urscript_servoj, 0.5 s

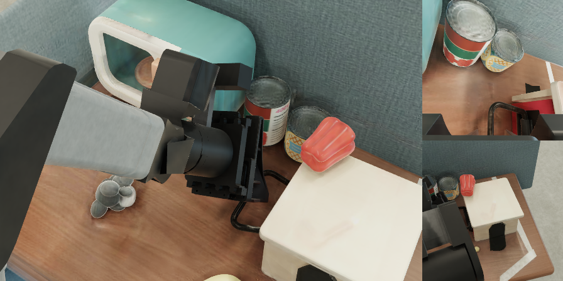R joints 9 98 45 6 22 -13, 381 -16 36, 67 -28 -68, 5 -91 42, 36. Camera 16 -193 611, 55 35 -76, 54 -84 0
servoj([0.1506, 1.7130, 0.7872, 0.0972, 0.3897, -0.2253])
rq_move(132)

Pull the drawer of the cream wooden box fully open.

servoj([0.1465, 1.7189, 0.7788, 0.0989, 0.3887, -0.2302])
rq_move(139)
